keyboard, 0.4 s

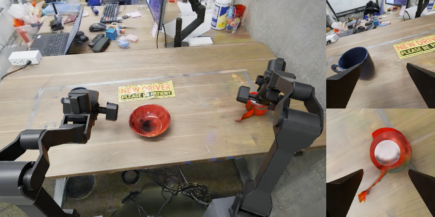R 397 658 575, 14 91 38, 94 0 -35, 86. L -260 609 543, -7 44 90, 98 19 -1, 86. Camera 723, 0 76 64, 100 0 0

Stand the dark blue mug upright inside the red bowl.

R> x1 L> a51 r14 s13 i9 q7 l7
